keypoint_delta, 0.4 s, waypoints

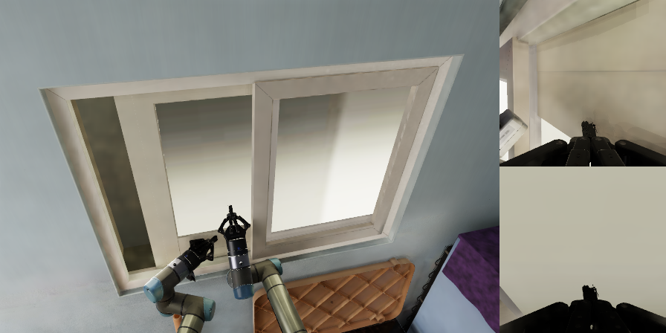R -71 860 924, -18 -68 71, -97 0 -24, 1. L -142 1011 909, 62 0 79, -79 0 62, 0. Camera 1750, 0 58 81, 100 0 0

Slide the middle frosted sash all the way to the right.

R485504498495502500504502502 L483502497499500500499500500
